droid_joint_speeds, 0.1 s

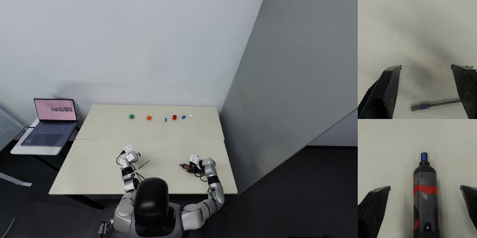R joints -36 -53 16 16 13 19 73, 318 -170 57, 22 67 -71, 95 -33 -1, 74. L joints -61 10 35 25 -65 76 82, 378 202 46, 36 17 -91, 60 -80 9, 53. Camera -77 -62 1004, 65 -4 -76, -2 -100 3

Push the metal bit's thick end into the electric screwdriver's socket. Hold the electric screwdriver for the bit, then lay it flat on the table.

[0.03, 0.00, -0.01, -0.02, 0.01, 0.01, -0.01, 0.10, -0.24, -0.23, 0.12, 0.31, 0.30, -0.80, 0.30, 0.38]
